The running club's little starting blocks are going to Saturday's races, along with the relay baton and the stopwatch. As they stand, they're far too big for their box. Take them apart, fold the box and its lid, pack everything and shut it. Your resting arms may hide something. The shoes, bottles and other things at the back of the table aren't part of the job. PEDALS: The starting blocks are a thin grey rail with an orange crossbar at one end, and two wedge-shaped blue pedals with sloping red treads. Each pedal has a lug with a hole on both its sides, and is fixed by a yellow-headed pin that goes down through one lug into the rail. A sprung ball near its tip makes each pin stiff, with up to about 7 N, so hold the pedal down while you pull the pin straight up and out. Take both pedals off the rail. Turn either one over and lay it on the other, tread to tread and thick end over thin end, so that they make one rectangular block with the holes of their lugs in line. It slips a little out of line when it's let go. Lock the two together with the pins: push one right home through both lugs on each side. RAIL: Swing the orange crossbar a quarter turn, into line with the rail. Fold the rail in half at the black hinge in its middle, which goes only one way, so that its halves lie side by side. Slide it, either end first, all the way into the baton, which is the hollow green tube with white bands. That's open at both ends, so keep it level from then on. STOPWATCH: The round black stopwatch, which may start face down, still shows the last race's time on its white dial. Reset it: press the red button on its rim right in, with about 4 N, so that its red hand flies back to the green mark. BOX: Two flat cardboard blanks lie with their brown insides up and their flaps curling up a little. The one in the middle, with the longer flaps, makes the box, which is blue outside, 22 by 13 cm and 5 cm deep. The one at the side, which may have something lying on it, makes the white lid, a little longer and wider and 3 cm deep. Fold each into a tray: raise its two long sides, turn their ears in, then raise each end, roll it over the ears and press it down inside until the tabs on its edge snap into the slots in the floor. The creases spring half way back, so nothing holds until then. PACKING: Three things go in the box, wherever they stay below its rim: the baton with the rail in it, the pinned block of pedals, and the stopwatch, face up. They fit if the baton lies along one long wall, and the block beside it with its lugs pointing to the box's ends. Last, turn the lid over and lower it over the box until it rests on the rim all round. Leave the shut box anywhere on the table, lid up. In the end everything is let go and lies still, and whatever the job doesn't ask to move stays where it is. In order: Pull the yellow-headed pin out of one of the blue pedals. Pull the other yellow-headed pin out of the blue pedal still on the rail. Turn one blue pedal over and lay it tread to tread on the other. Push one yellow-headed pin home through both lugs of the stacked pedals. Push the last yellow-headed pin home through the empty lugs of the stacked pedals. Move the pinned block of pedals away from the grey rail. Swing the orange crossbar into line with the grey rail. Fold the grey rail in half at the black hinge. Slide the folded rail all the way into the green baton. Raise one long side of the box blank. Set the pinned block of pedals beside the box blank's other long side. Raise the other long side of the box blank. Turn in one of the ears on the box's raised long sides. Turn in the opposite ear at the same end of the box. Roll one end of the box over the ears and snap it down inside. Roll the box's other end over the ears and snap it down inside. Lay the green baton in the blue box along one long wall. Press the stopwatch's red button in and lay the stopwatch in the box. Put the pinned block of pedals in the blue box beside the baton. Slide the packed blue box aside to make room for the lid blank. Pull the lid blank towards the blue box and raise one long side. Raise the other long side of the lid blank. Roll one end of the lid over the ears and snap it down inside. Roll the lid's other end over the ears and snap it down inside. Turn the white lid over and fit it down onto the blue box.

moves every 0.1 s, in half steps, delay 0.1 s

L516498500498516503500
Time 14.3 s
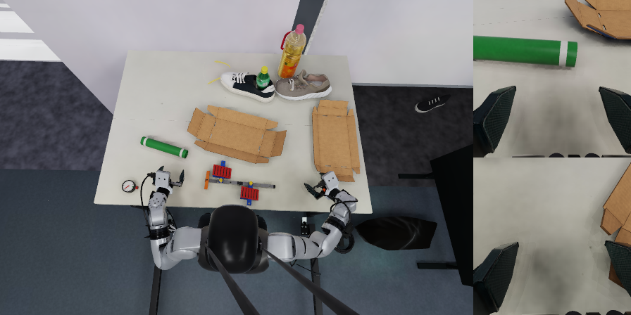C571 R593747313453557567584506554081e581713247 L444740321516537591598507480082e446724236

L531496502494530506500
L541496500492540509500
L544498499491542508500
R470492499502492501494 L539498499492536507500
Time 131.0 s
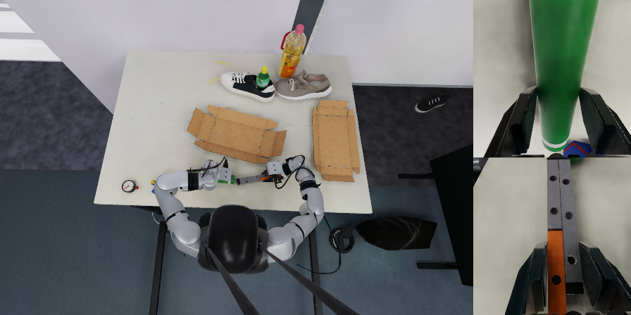C571 R538748315424563484483504598026e574706275 L480748313488599508487507401040e453694292

R499494502
R497496501
R498496503
hold
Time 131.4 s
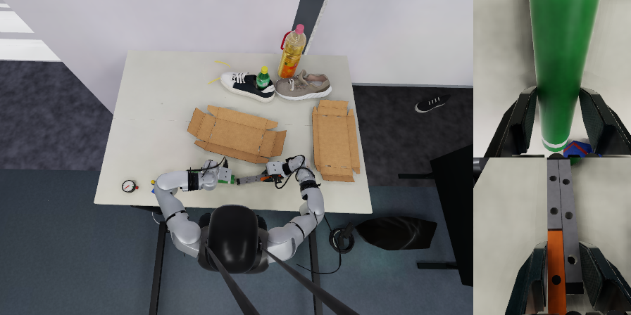C571 R538747315424563484483504598026e574706275 L480748313488599508487507401040e453694292

hold
hold
hold
R494500494503502499490
R489500487503504499490
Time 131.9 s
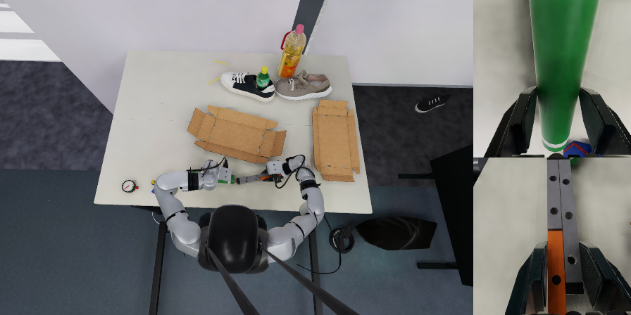C571 R537747315424563485483503598026e574706274 L480748313488599508487507401040e453694292

R482500492
R480500503
R482500511
R488500514
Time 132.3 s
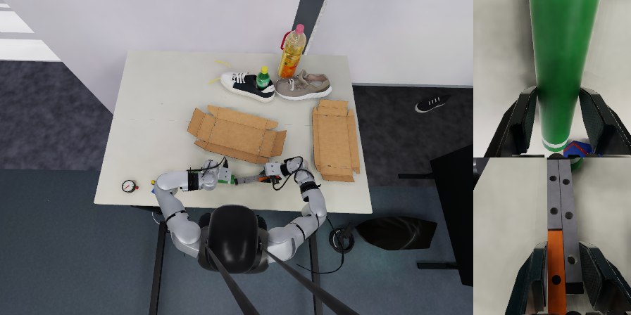C571 R535747314424563486484502599026e575705273 L480748313488599508487507401039e453694292

R490502513
R493504512
R492504507500504500490
R489502503500506500490
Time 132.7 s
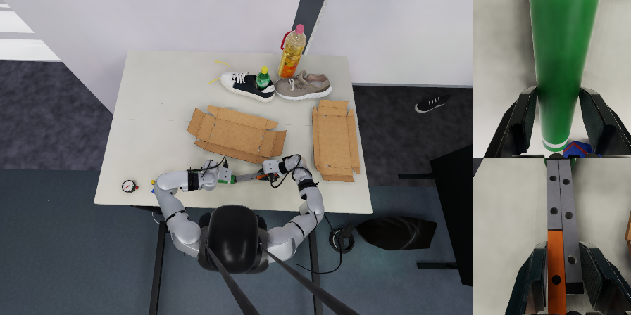C571 R533747317424563487485502599026e574705275 L480748313488599508487507401039e453694292

R493502496500510500490e515486490
R493500492500514500490e520484484
R489502487497518501490
R486502485500518500490
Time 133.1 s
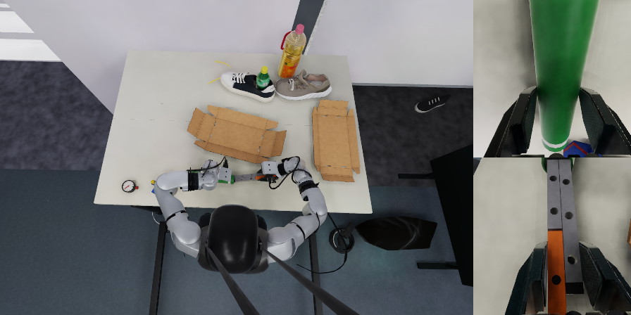C571 R533747316423563491490502599026e576704273 L480748313488599508487507401039e453694292

R483502486500518500490
R485500487500516500490
R487500490500514500490
R490500490500514500490
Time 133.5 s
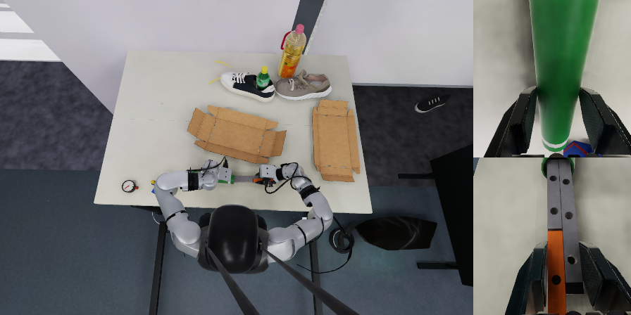C571 R531747313423564499500502600026e579702269 L480748313488599508487507401039e453694292

R491500488502514501490
R491500488502514501490
R492498493502508501490
R493498496
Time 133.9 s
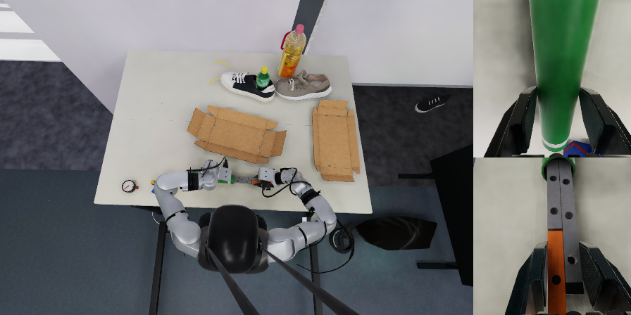C571 R529747311423564505508502600026e581701266 L480748313488599508487507401039e453694292

hold
hold
hold
hold
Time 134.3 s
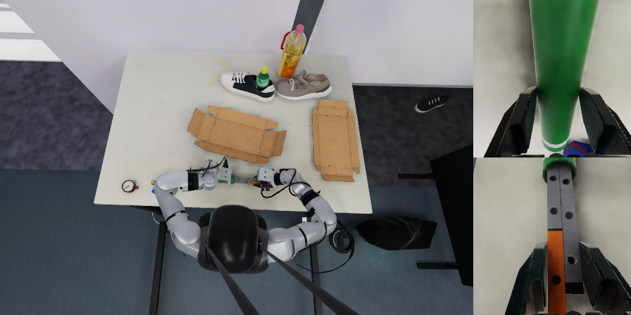C571 R529747311423563506509502600026e581701266 L480748313488599508487507401039e453694292

R483500502
R464500503
R451500505
R448502503
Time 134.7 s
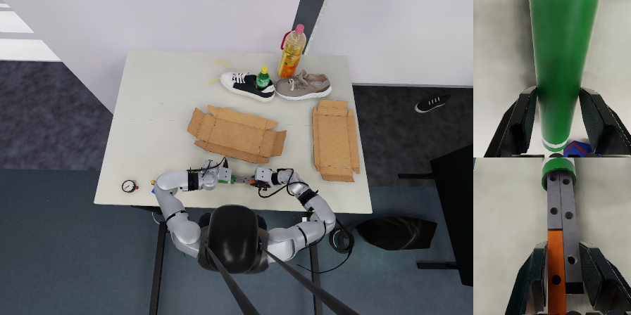C571 R525747311422563506509501600026e580702267 L480748313488599508487507401039e453694292

R450504504
R448502503
R448502503
R449502501
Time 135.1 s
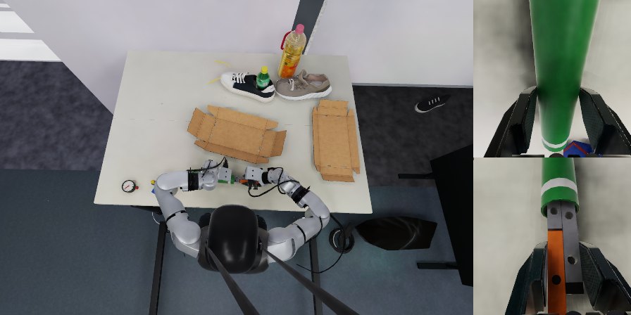C571 R516747312423563507509501600026e577704271 L480748313488599508487507401039e453694292

R467504502
R485502498
R496502500498500499506
R496500500
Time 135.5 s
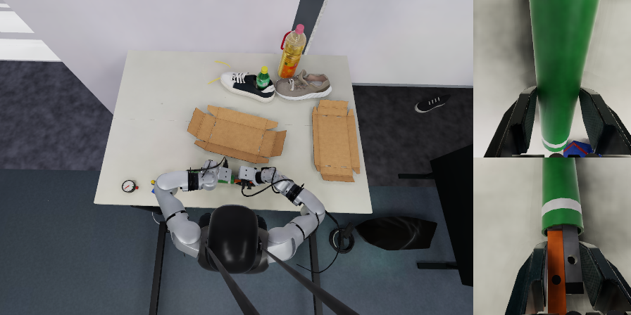C571 R511747312423563506510502600026e574706274 L480748313488599508487507401039e453694292

hold
hold
hold
R497498501500498500517
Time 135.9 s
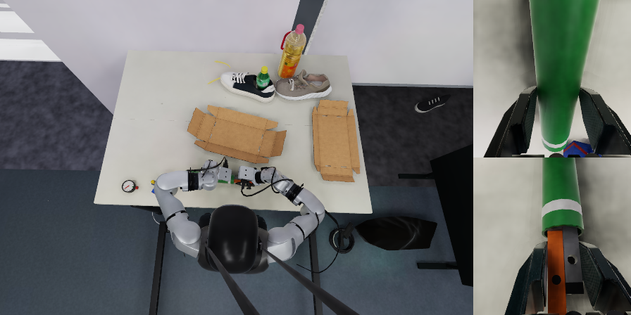C571 R511747312423563506510502600026e574706274 L480748313488599508487507401039e453694292

R500500500500498500517
R500500500500500500511
hold
hold
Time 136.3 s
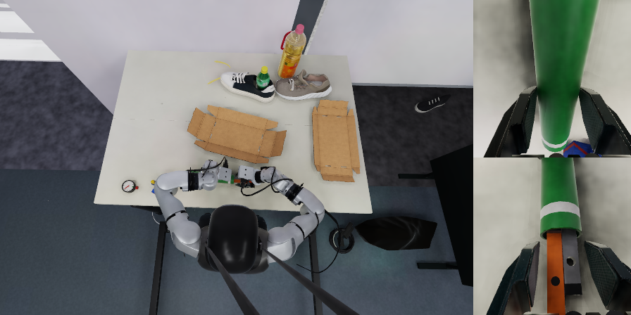C571 R510747313423563506509502600042e575705274 L480748313488599508487507401039e453694292

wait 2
R531474494501500503493
R561448493501500507493
R575450489502498517471
R569466488504496525475
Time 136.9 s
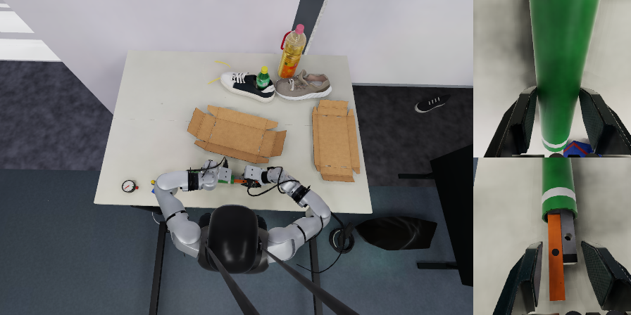C571 R518743311422563507510503599030e578703270 L480748313488599508487507401039e453694292

R574484491504498525486
R547486499506500517500
R537510503507500513489
R538538501505500512489
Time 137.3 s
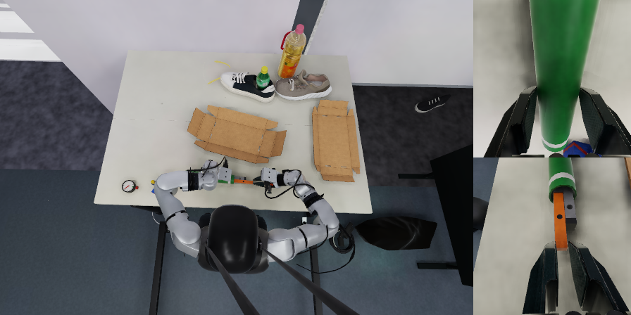C571 R529742309415553506509503600007e583701263 L480748313488599508487507401039e453694292

R536538502504502509500
R521518503
R508502502
R484500505
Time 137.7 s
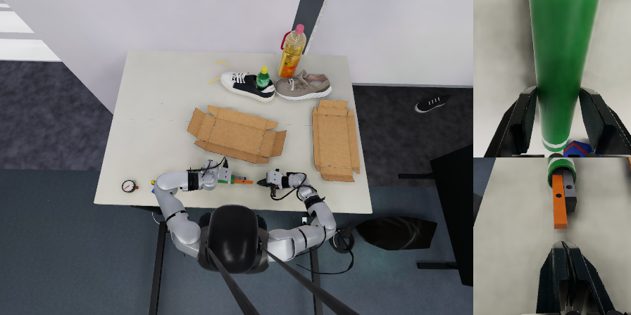C571 R533747309413548507509502600000e582705262 L480748313488599508487507401039e453694292

R465500505
R449500506
R448502503
R448504503
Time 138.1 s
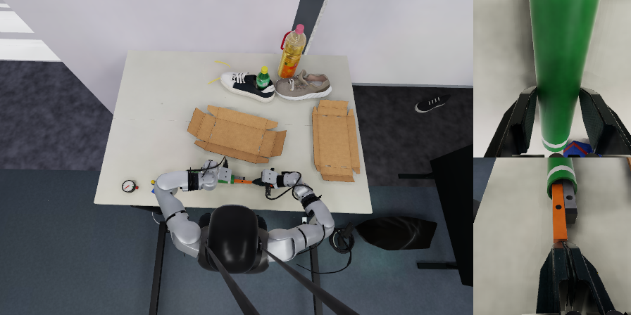C571 R526746310412548507509502600000e581706264 L480748313488599508487507401039e453694292

R445504504
R445504504e480522516
R450504504e480522516
R469500506
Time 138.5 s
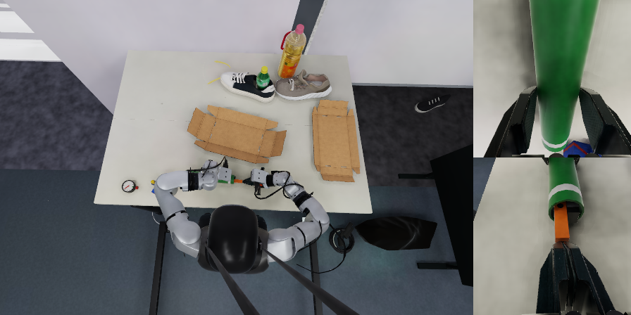C571 R516747310412548506508503600000e578709267 L480748313488599508487507401039e453694292

R475500507
R472498505
R470498504
R477502501
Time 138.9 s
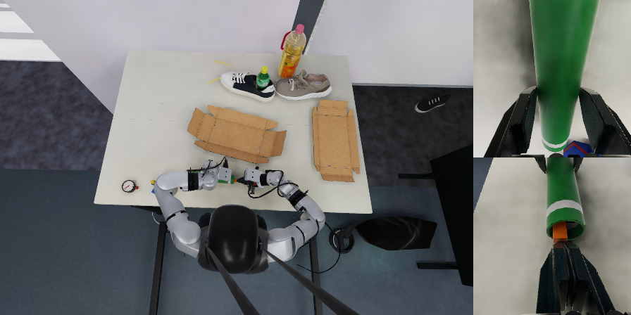C571 R511746311413548507509502600000e575711269 L480748313488599508487507401039e453694292

R478502502
R481502501
R481502501
R483502502
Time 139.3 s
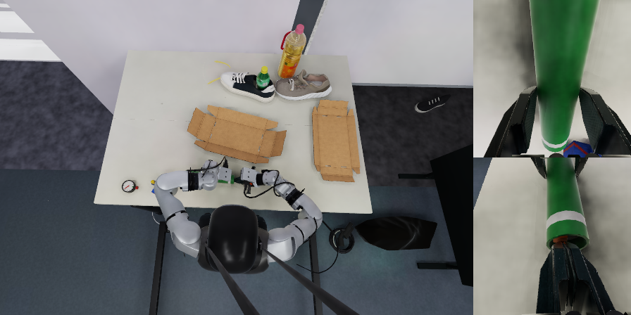C571 R508747311413548507509502600000e574712270 L480748313488599508487507401039e453694292

R483500502
R487500499
R489498499
R492494498
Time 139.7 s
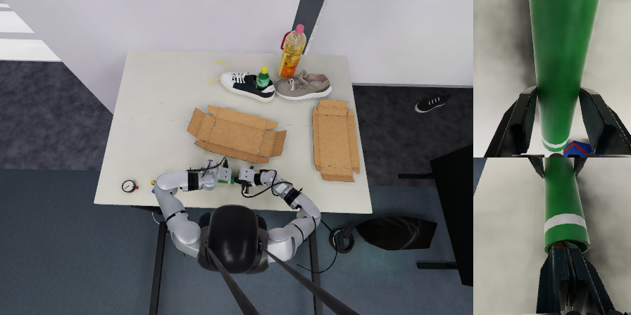C571 R506748312413550508510503599000e573712271 L480748313488599508487507401039e453694292

R492494498
R492494498
R492494498
R492494498
R494494499
R494494499
R495494497
R525494496
R557492493
R567492492
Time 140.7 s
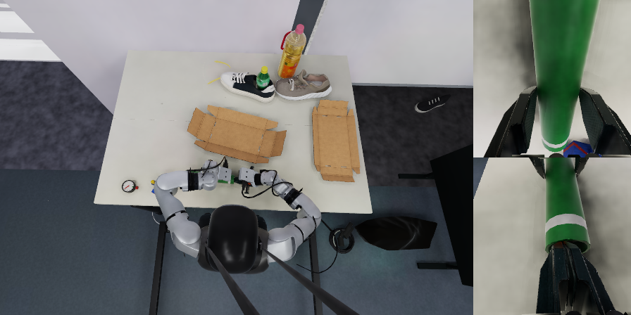C571 R507747311413548507509501600000e574711270 L480748313488599508487507401039e452693292

R576472499 L479466520502498501490
R580446501497504496500 L459432541506494501490
R570436498497504496500 L446424552515492502490
R559440497497504498500 L443440548521488500490e464448478
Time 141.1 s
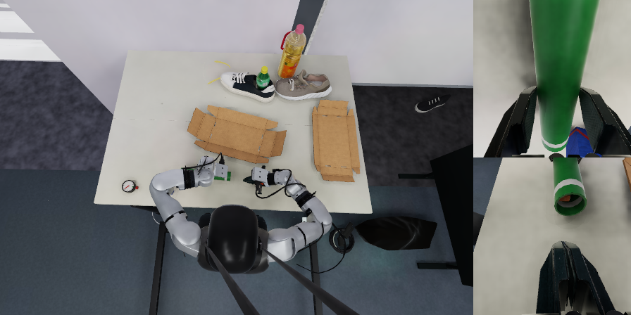C571 R519739310413548506507500600000e580705266 L475742316486599509489508401039e449689291

R550444496496504500500 L444452542523488499490e466458474
R541466500495506497500 L460464530519492499490
R526486503497506498500 L456472530518490501490
R516502504495508497500 L448470540522488501490
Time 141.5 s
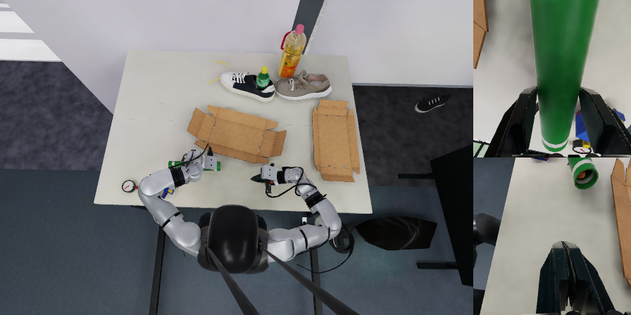C571 R525730309412547505506500600000e584698263 L466735321484597517496517401039e443682287

R517506507496508495500 L432464547528484504490
R517508507496508495500 L430472550530482503490
R518508508496508495500 L428480551530482503490
R513506505497506496500 L428486547529480502490
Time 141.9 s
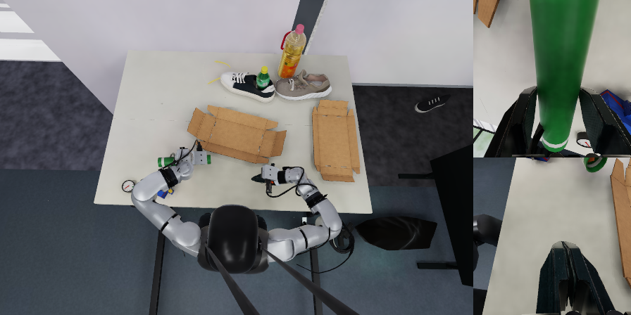C571 R526730309412548505507501600000e584698262 L454733327481595525505527404039e439682283

R510504503 L428492547528480504490
R503502502 L426500546528478504490
L422504545528476504490
L446496534522482501490
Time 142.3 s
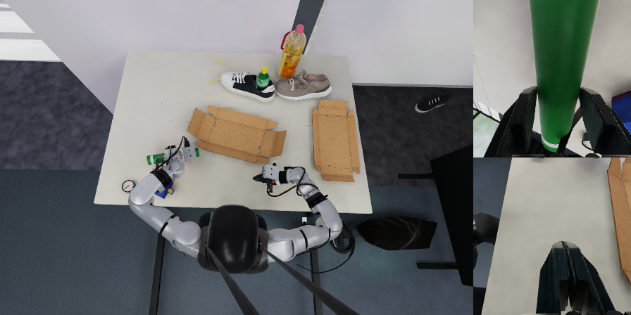C571 R527730310413549507509502600000e584698262 L442736332475591534515538409040e437684280

L446496534522482501490
L441502536522480501490
L424508537524474502490
L447498532520482502490
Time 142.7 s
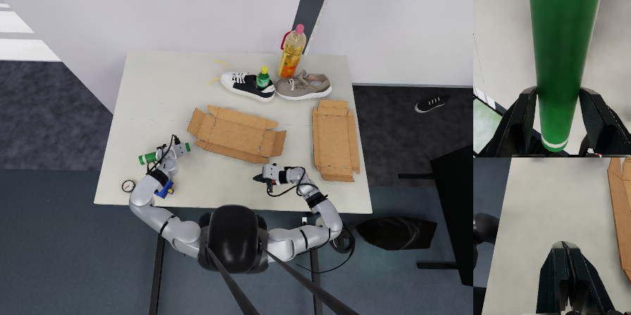C571 R527731310413549507509502600000e584698262 L432740337470587538525546415040e436688279

L457508528517486503490
L458522527517488503490
L466532520514490503490
L477524517512492502490
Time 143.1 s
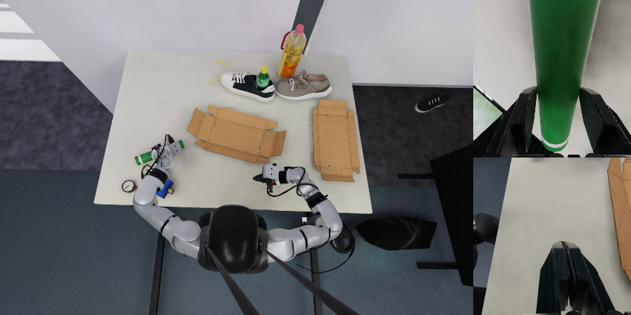C571 R527731310413549507509502600000e584698262 L425746340466585541531551420040e438692280

L489506515509496500490
L494502506
L497500501500500500514
L497498501500500500509
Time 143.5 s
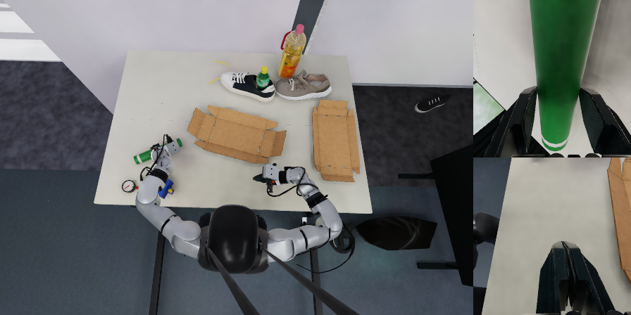C571 R527731310413549507509502600000e584698262 L423747342464582544532555423040e438694281

L505474491500500500507
L508452486
L511440485
L508458493
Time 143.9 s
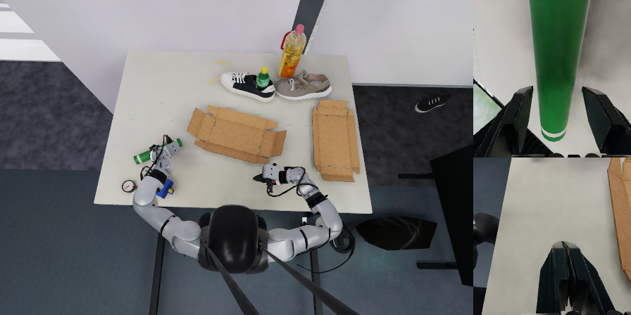C571 R527731310413549507509502600000e584698262 L424744340465583543532554422048e437692279

L506464494
L505466496
L502462497
L499466497
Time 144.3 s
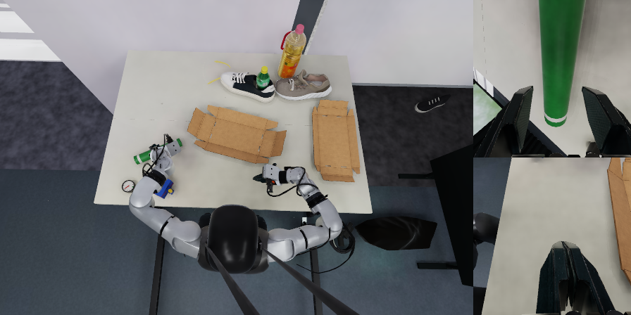C571 R527730310413549507509502600000e584698262 L426739338465583543532553422048e436689278

L500470500
L500472500
L499472502505498503500
L497470501505498503500
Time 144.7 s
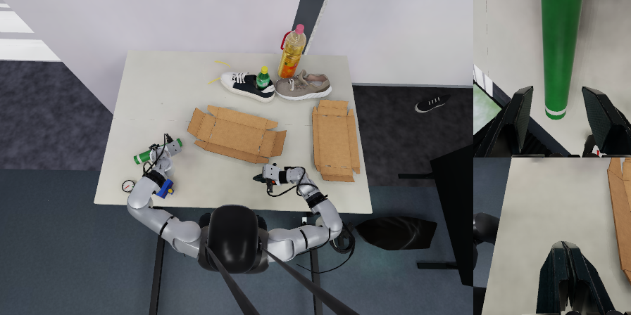C571 R527730310413549507509502600000e584698262 L427736336466584542533553422048e435687277

L496472503505498503500
L494478503505498503500
L494482506505500503500
L493484508505498503500
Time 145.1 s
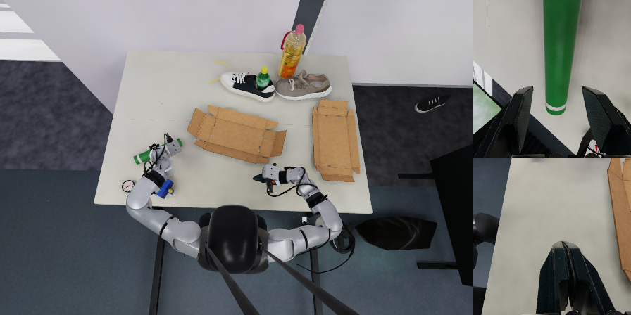C571 R527730310413549507509502600000e584698262 L428734336466584542533553422048e435686277

L493484508505498503500
L493486508507500504500
L493486508507500504500
L496488507505500503500
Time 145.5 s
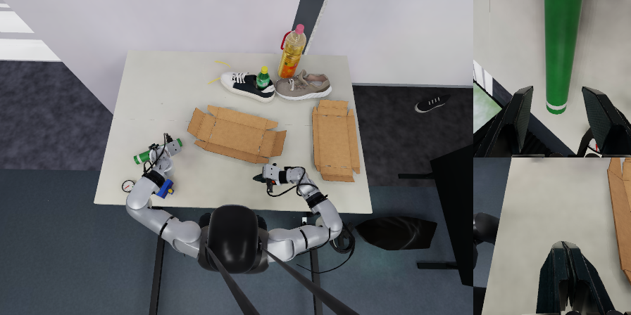C571 R527730310413549507509502600000e584698262 L427733336465584542533553422048e435686277

L496492503
L499494502
hold
hold
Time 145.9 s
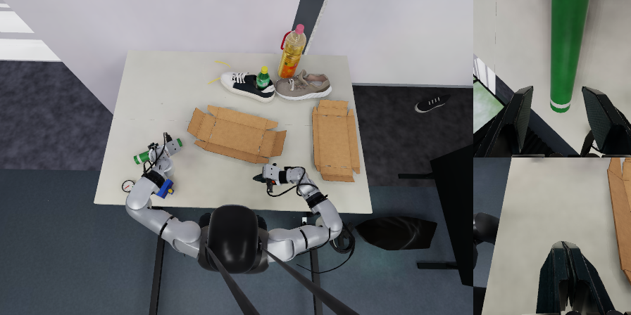C571 R527730310413549507509502600000e584698262 L427732337464583544532555423048e435687277

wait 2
Le497530496
Le498560492
L500496504e503578490
L496472516511498501500e511576492
L494486506
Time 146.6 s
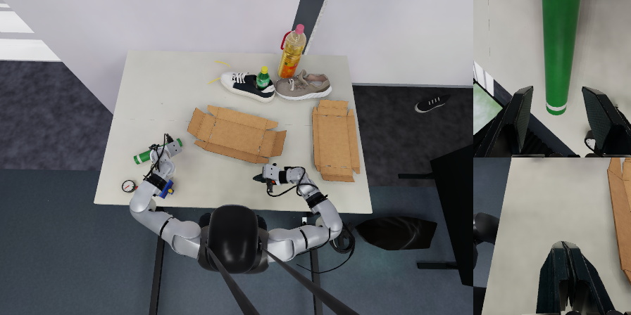C571 R527730310413549507509502600000e584698262 L428733337465583543531554422048e435694276

L491496495
L492512482495494497500
L501522482491496495500
L502516488495498497500
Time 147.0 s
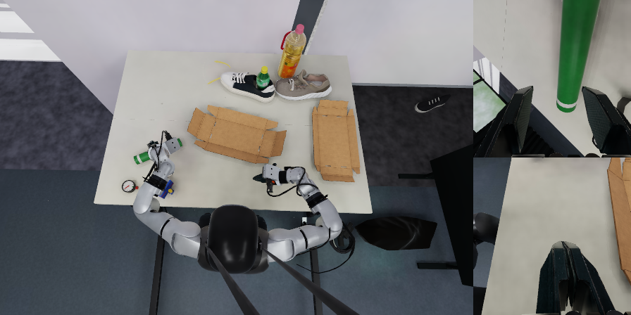C571 R527730310413549507509502600000e584698262 L427731338464581545532557424048e436698276

L498506495
L497504496
hold
hold
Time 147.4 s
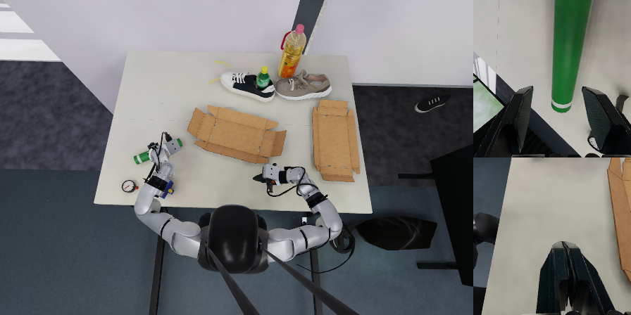C571 R527730310413549507509502600000e584698262 L427732337464582544533555423048e436700275

hold
hold
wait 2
R501500510512506491514 L501500478503496486500
R503498520525512484507 L502500455507492472500
